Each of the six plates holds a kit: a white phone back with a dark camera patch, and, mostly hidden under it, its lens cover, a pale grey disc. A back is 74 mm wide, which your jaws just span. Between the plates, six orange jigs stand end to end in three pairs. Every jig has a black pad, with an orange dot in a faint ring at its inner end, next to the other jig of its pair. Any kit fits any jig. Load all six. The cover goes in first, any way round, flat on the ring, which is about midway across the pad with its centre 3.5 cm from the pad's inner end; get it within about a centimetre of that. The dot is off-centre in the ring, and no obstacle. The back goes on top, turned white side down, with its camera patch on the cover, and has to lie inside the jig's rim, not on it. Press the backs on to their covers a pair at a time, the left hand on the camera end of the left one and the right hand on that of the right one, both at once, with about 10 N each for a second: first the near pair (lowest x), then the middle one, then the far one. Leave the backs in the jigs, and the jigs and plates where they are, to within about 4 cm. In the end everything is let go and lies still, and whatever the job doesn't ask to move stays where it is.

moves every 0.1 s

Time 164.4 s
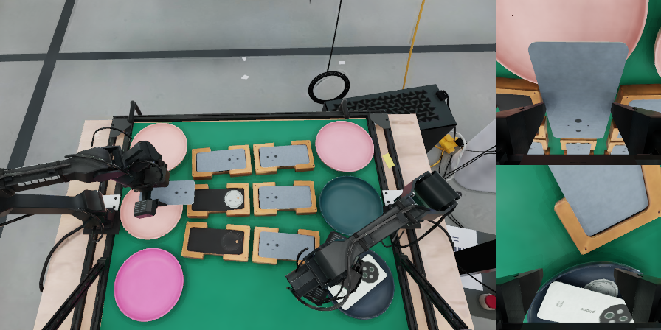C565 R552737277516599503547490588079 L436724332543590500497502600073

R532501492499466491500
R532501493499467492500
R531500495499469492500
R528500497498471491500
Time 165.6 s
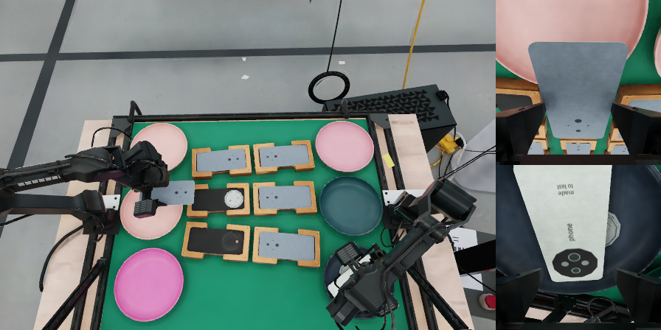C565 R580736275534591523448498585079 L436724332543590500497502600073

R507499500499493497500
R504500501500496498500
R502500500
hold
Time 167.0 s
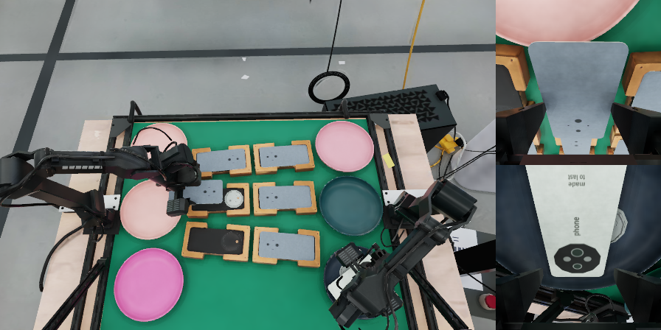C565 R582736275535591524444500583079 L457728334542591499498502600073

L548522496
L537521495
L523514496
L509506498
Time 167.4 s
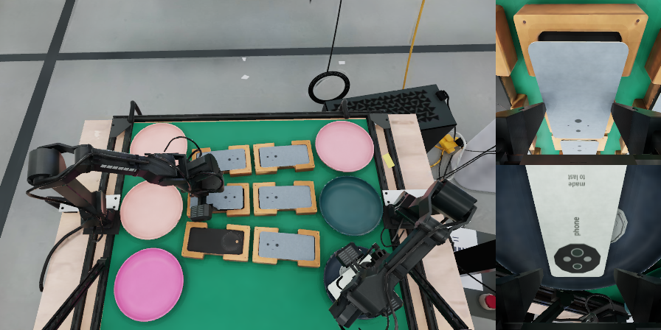C565 R582736275535591524444500583079 L473737332542591499498502600073

L502501500
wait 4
R500502500 L500502501
R500503500 L500503500
R500504500 L500504501
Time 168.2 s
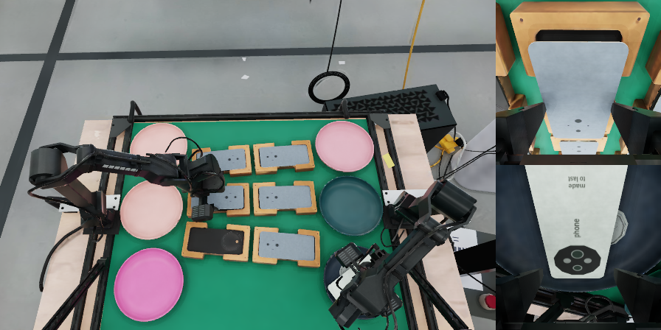C565 R582737275535591524444500583079 L473737333542591499498502600073

R501504501 L500505500
R500503500 L500504500
R500504500 L500502501
R500504500
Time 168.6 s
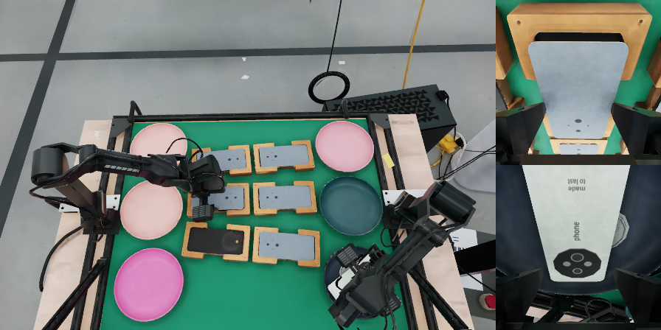C565 R582738275535591524444500583079 L473739333542591499498502600073

R501504501 L500501500
R501505501 L500501500
R501503500
R500503500 L499502500
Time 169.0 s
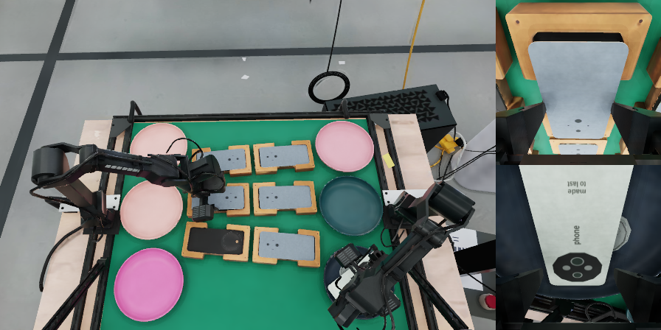C565 R582740275535591524443500582079 L473739333542591499498502600073

R500504500
R500505500
R500504501 L500501499
R500503501
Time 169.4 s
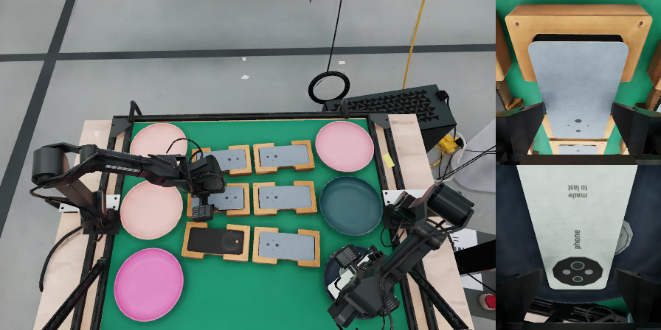C565 R582741275535591524443500582079 L473739333542591499497502600073

R500504500
R501505500 L500501500
R501504501
R500503500 L500502500
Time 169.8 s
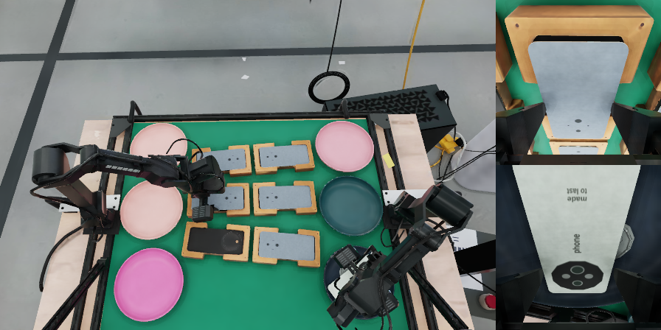C565 R582743275535591524443500582079 L473740333542591499498502600073

R500504500
R500505500
R500504501 L500501500
hold
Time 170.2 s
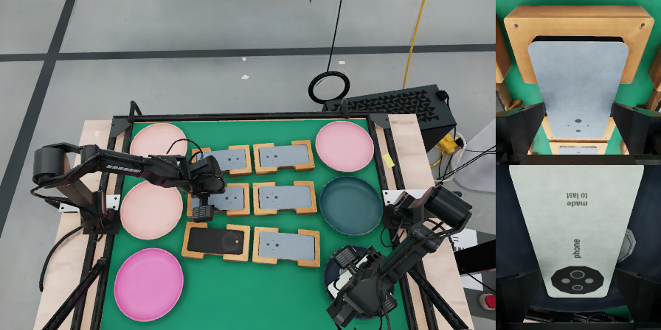C565 R582744275535591524443500582079 L473740333542591499498502600073

L500502500
L500502500
L500503500
L500503500
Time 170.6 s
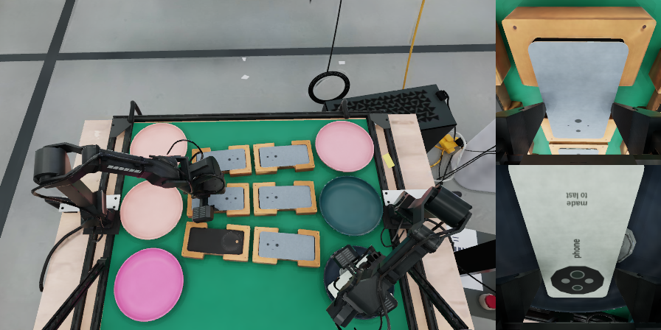C565 R582744275535591524443500582079 L473741333542591499498502600073

L500503500
L500503500
L500500500
hold
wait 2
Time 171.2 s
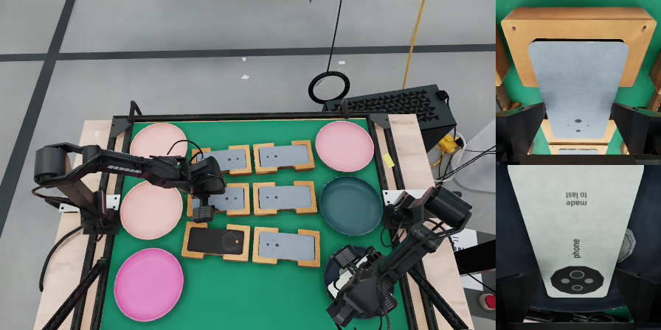C565 R582744275535591524443500582079 L473741333542591500498502600073

R500500500500500500460 L500500500500500500514
R500500500500500500460 L500500500500500500507
R500500500500500500460 L500500500500500500506
R500500500500500500460
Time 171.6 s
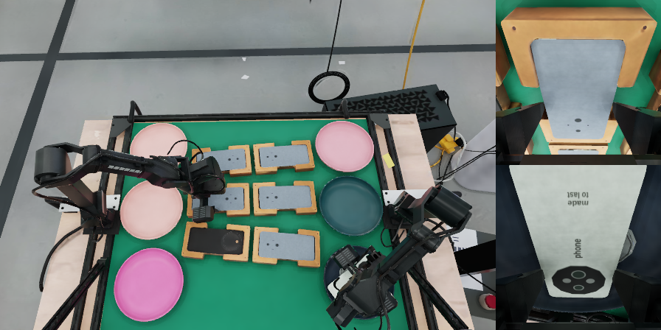C565 R582744275535591524443500582073 L473741333542591500498502600078

R500500500500500500460
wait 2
R500485499496507502490 L500492500
R500469499491514504490 L500483500
R495471503490518504490 L502482499500500496500
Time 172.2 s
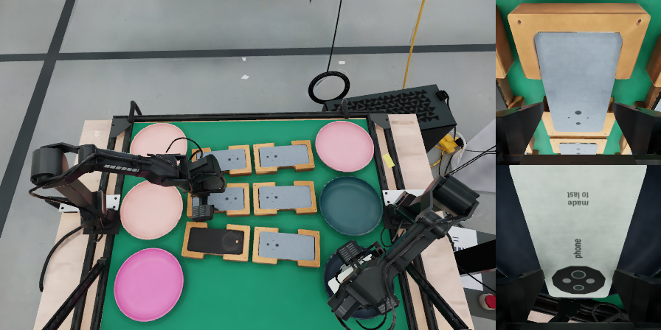C565 R581737275534593513454504589073 L473737333543590500498502600079

R490481506490518504490 L504486498500500492500
R492492505494511503490 L503493498500500495500
R497498501498504501490 L501498499
hold
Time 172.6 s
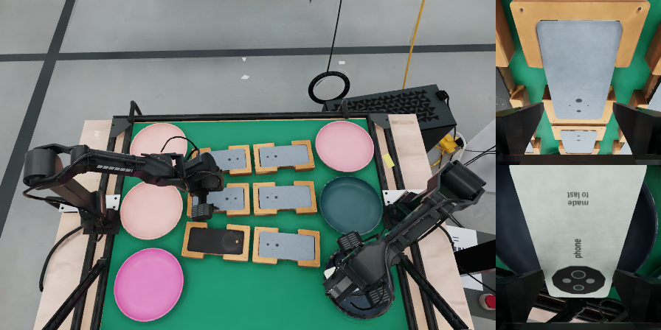C565 R579734276532595502465510593073 L474735333547588500497501600079

hold
R494493504496507502490 L502494499500500496500
R487486507492514504490 L505488498500500492500
R484484510490518505490 L506485497500501491500
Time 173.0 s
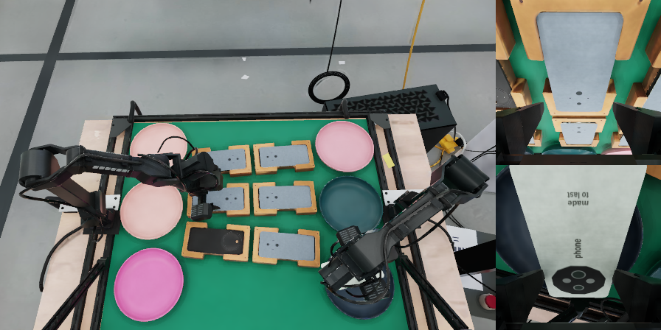C565 R575730278529595492477515596073 L475732333553585500498501600079

R485484509490519505490 L505486497499501491500
R485484509490519505490 L505486497499500491500
R485484510491518505490 L506486497500500491500
R484484510491518506490 L506487498500500491500
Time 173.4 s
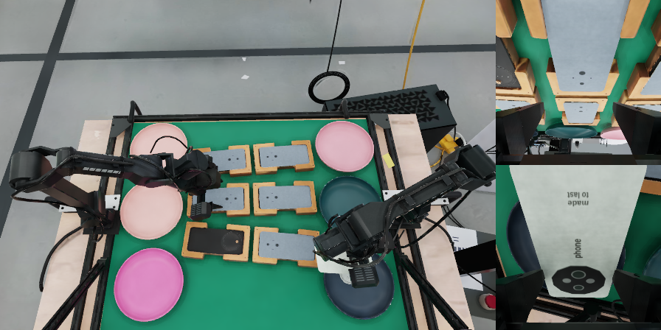C565 R569724282518595473500527596073 L478726332563577500498502600079

R484484510490518506490 L505486498500500491500
R484484509490518505490 L505486498500500491500
R484484509490518505490 L505486497500500491500
R484483509490517506490 L506486497500500491500
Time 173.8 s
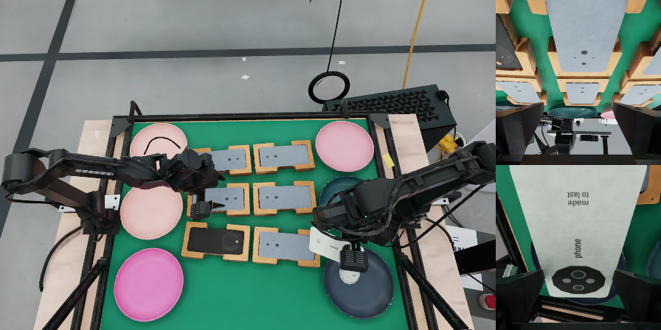C565 R562717286502591458521541589073 L480721331573569500498501600079

R484483510489517506490 L506486498500500491500
R484483510489518505490 L505486498500501492500
R484484510489518505490 L505485497500501491500
R484484510489518505490 L505486497499500491500
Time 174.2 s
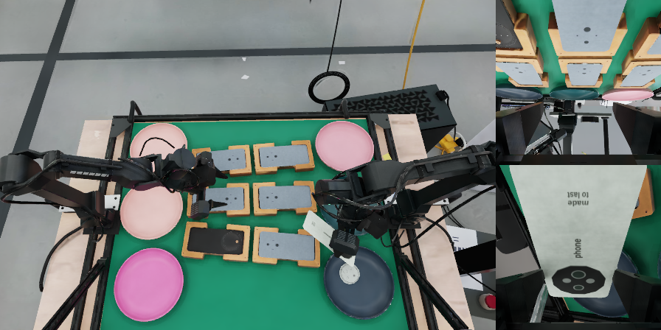C565 R556710290483583446538556574073 L483715330580560500499501600079

R484483510489517505490 L505486498499500491500
R484483511489517505490 L506486498500500491500
R484483510488517505490 L506486498500500491500
R484484510487517504490 L505486497500500491500
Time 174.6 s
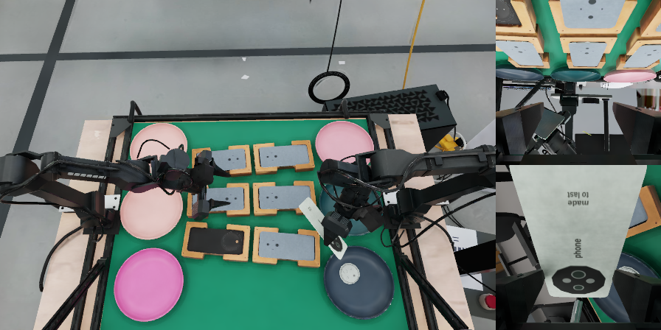C565 R549704294464572440549569553073 L485710329587549500499502600079

R484483510487516504490 L505486497500500491500
R484483510487516504490 L505485498500500491500
R484483511487516505490 L505485498500500491500
R484483511486515504490 L505486498500500491500
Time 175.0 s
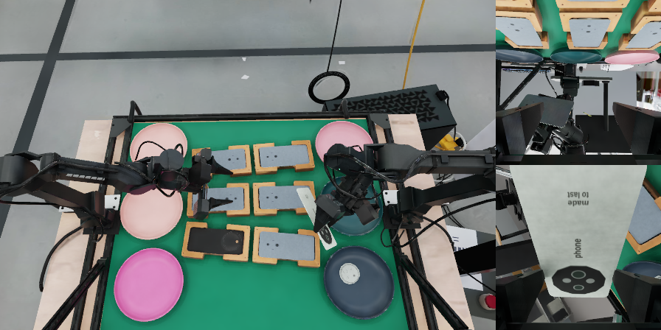C565 R543698297449560438554578531073 L487705329592539500499501600079

R484483510485515504490 L506486498500501491500
R485484510485514503490 L505486498499501491500
R484484511484514503490 L505486498499500491500
R484483511484514503490 L505486497500500491500
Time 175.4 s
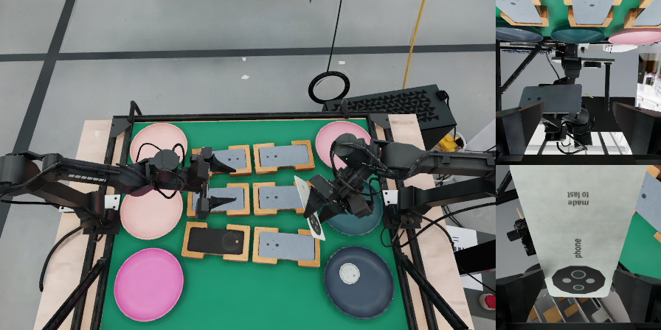C565 R536691302434545440554584503073 L490699328596527500500502600079

R484483511483513503490 L505486498500500492500
R485483510483512503490 L505487499500500492500
R485483511483512502490 L505486498500500491500
R484483511483512502490 L505486497500500491500
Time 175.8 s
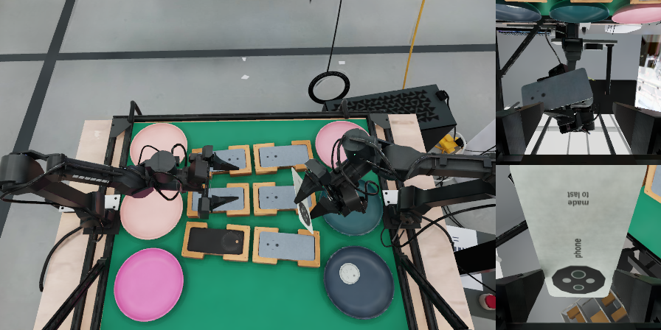C565 R530684306422529444549583474073 L492693327599515499500501600079

R484483512483512503490 L505486498500500491500
R484484511482511503490 L506486498500500491500
R484483511481510503490 L505486498500500491500
R484484511481510504490 L505485498499500491500
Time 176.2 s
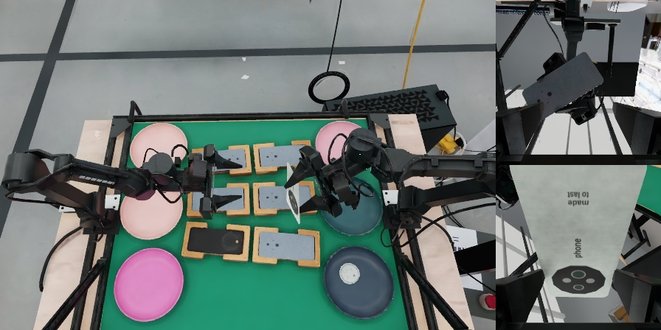C565 R522677311412511453539573444073 L495687326600501499501501600079

R485483511482510505490 L505486498499500491500
R485483511481509505490 L506486498500500491500
R484483512481508505490 L505486497500500491500
R484483512481508505490 L505486497500501491500
